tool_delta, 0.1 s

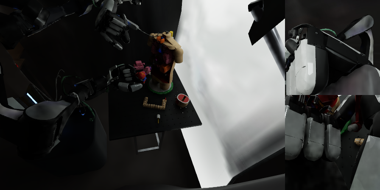R -13 454 451, 75 55 -37, -37 -11 -92, 7, tips 52 94 71, 53 62 75, 28 80 14, 41 79 -2, 54 79 -14. L -81 293 520, 5 98 -20, -25 -18 -95, 51, tips 38 -113 76, 38 -36 79, 23 -73 15, 37 -72 0, 52 -72 -12. Camera 630, -1 76 65, 100 2 0

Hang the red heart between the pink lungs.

R512512487500512499493t500500500 L512539498503501507506t500500500i500500500l500500500
